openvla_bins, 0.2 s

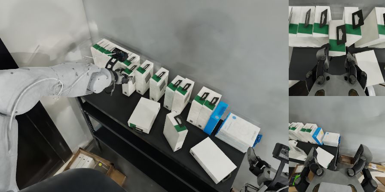R 381 181 575, 43 -49 76, 89 36 -27, 120. L -85 -97 938, 47 -14 87, 82 44 -37, 38. Camera 812, 0 -62 -78

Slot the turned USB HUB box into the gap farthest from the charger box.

128 128 128 128 128 128 255 130 126 131 130 130 128 50
